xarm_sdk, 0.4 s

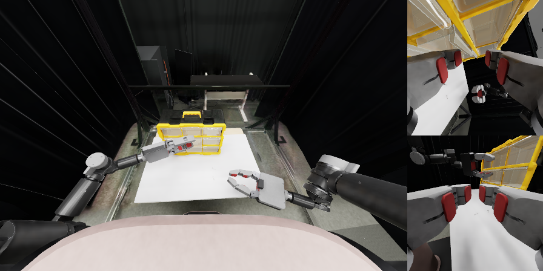R 322 -147 132, 36 93 -4, 93 -36 0, 25. L 503 61 215, 44 -89 -9, -23 -21 95, 60. Base. Camera 78 -1 750, 66 -1 -75, -1 -100 0
right.set_servo_cartesian([321.9, -146.6, 132.3, -178.3, -87.6, 67.0])
right.set_gripper_position(197)
left.set_servo_cartesian([502.8, 61.0, 214.8, 95.1, -17.5, 24.8])
left.set_gripper_position(482)
base.move(0.0, 0.0, 0.0)

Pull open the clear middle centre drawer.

right.set_servo_cartesian([322.2, -146.4, 132.5, -180.9, -87.6, 69.6])
right.set_gripper_position(188)
left.set_servo_cartesian([497.7, 60.7, 215.8, 95.1, -17.4, 24.7])
left.set_gripper_position(477)
base.move(0.0, -0.3, 0.0)
